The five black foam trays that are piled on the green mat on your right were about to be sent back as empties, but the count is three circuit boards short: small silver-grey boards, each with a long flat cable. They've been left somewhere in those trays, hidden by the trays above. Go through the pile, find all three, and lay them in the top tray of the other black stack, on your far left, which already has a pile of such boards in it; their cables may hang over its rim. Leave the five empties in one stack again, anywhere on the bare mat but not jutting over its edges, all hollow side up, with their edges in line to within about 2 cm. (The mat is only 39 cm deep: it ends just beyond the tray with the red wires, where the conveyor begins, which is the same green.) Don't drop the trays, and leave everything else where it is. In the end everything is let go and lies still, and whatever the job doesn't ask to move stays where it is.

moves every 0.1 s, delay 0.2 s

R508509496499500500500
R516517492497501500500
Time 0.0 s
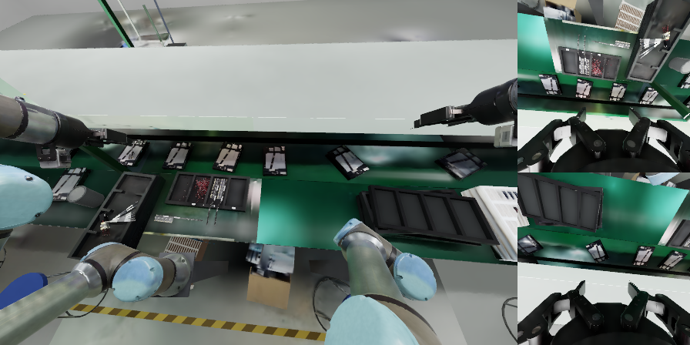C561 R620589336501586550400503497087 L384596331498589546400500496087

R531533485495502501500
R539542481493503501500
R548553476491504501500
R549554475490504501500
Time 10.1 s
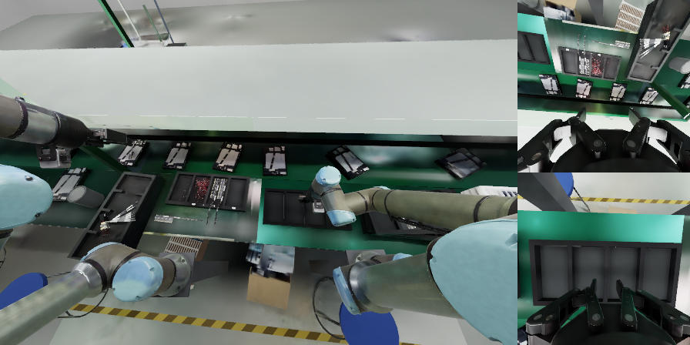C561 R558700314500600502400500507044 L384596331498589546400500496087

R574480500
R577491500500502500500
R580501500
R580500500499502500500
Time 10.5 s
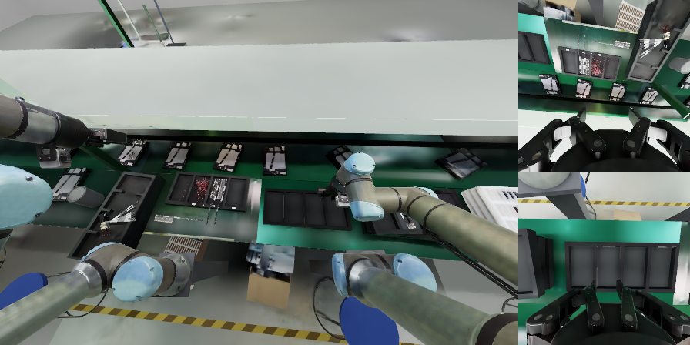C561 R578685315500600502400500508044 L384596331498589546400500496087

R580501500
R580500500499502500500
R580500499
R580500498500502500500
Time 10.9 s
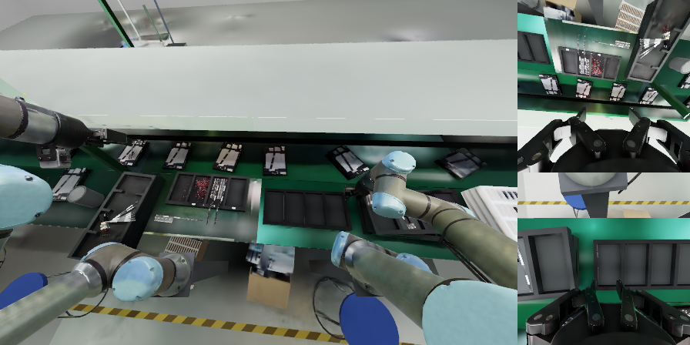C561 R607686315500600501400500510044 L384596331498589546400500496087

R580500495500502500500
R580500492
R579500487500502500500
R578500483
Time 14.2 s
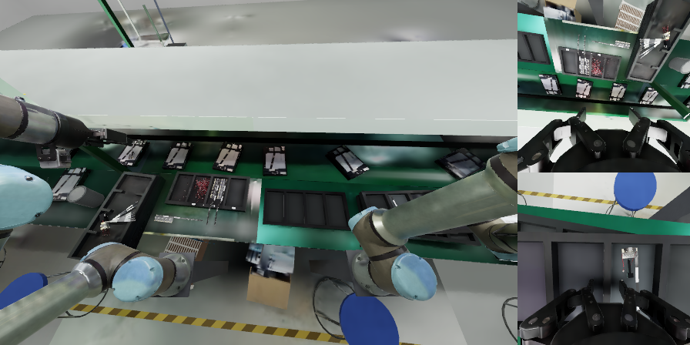C561 R687704304500600500400500499050 L384596331498589546400500496087

R500501500500500500470
R500500500500500500485
R500500500500500500485
R500500500500500500485
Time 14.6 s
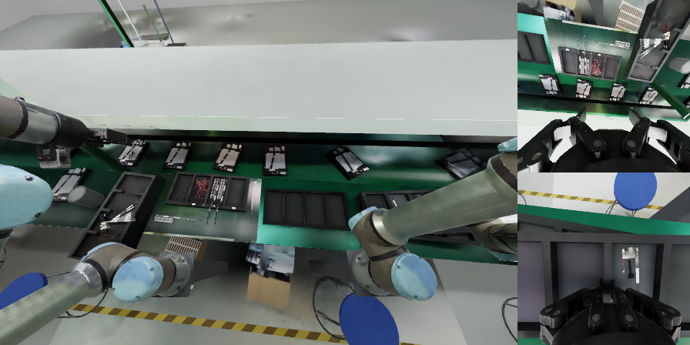C561 R687705304500600500400500499015 L384596331498589546400500496087

R500499500
hold
R500494500
R500489500
R501482500
R501481500
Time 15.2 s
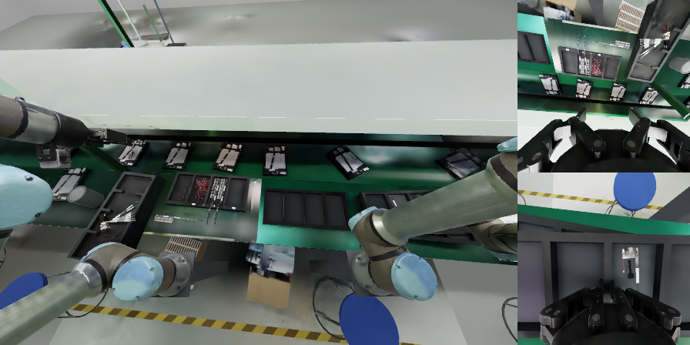C561 R687704303499600500400499499015 L384596331498589546400500496087

R502486501
R501494501
hold
hold
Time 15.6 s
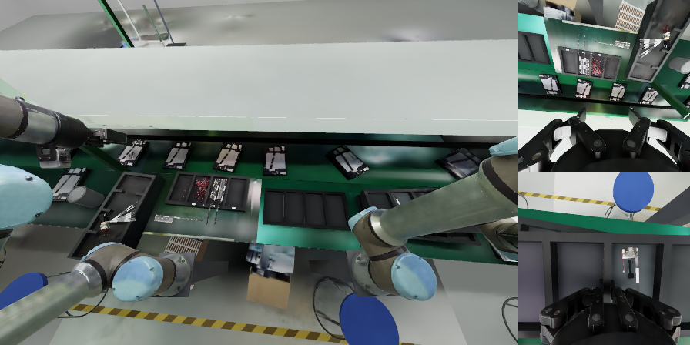C561 R687699303499600500400499499015 L384596331498589546400500496087

hold
R496491500
R491483501
R472483502
R457490504
R438497505
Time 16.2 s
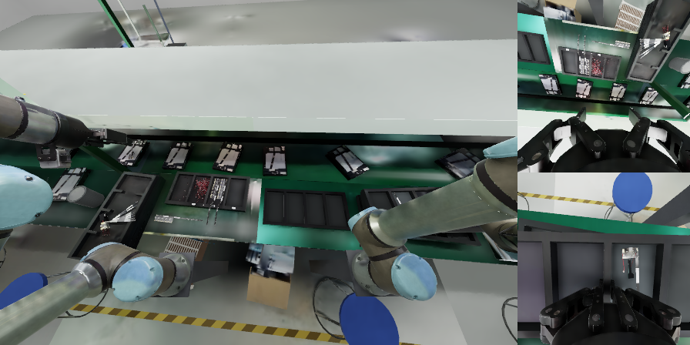C561 R685695304500600500400500499015 L384596331498589546400500496087

R430499506500501500490
R422500506500502500490
R422500507
R421500507501502500490
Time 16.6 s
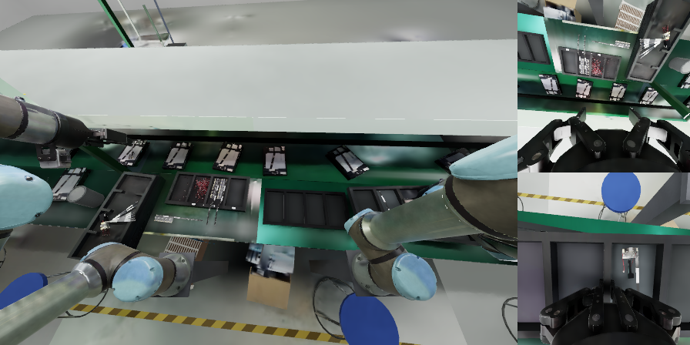C561 R663693306500600500400500500015 L384596331498589546400500496087

R420500506
R420500506501503500490
R420500506
R421500506500503500490
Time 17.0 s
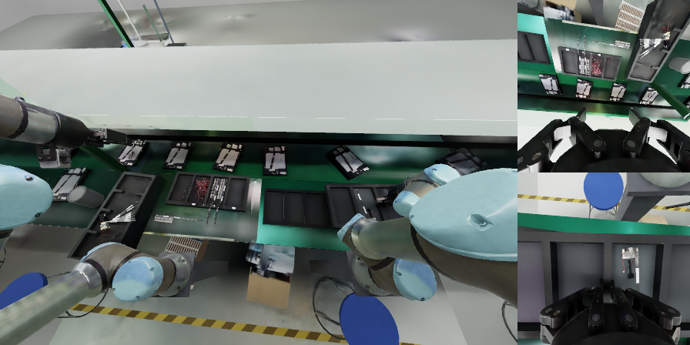C561 R634693308500600501400500502015 L384596331498589546400500496087

R421500506
R421500506500502500490
R421500507
R421500507501502500490
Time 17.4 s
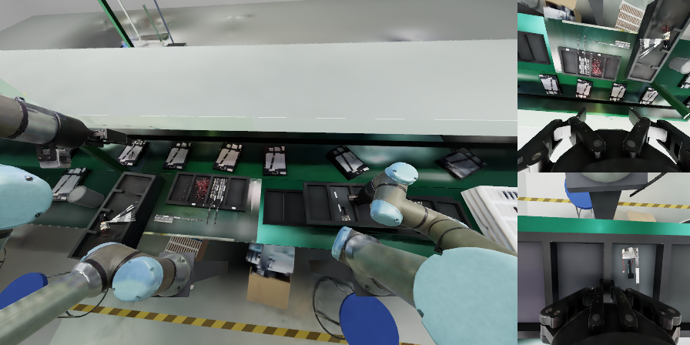C561 R605693310500600501400500505015 L384596331498589546400500496087

R421500507
R421503507
R422506507
R442529505
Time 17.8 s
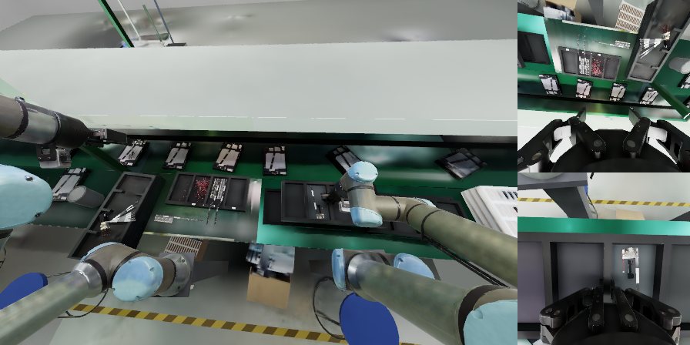C561 R576693313500600502400500507015 L384596331498589546400500496087

R462548504
R488556501
R497549500
R504535499
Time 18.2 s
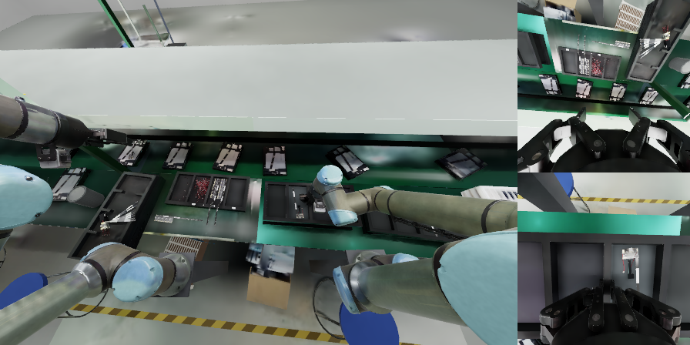C561 R557704315500600502400499507015 L384596331498589546400500496087

R503527499
R502512499
R501506499
hold
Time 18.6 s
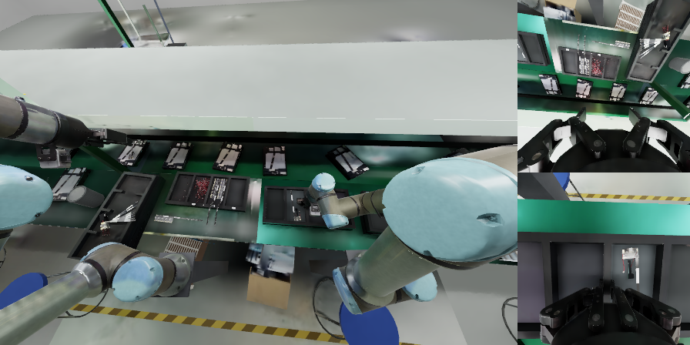C561 R557717314500600502400500507015 L384596331498589546400500496087

hold
R500499500500500499529 L509507498499500500461
R500499500500500499529 L519515497499500500461
R500487500500500500529 L536528493498500500463
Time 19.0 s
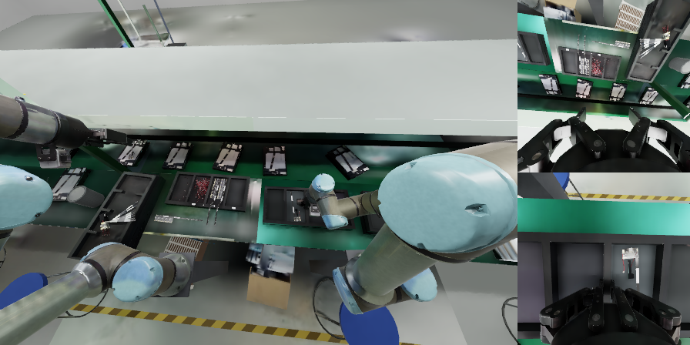C561 R557718314500600502400500507015 L384596331498589546400500496086

R500476501500500500518 L545535492497500500481
R504454501500500500506 L556543489495500500500
R508443501 L559546489495500500500
R531444501 L561548488495501500500
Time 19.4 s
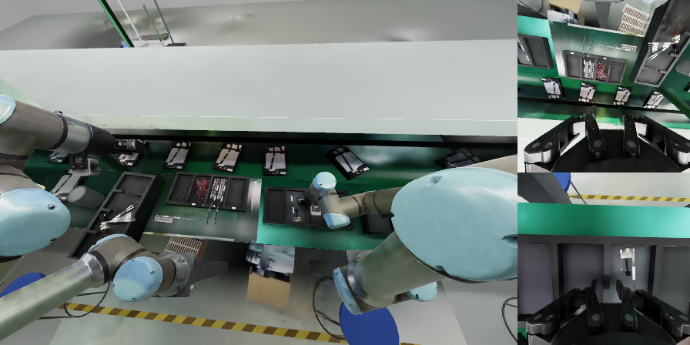C561 R557712314500600501400500507044 L397606329498590543400500496048

R551454501 L561548489495501500500
R570476500500499500500 L561547489494501500500
R574488500 L562548489494500500500
R578500500499498500500 L561548489494500500500
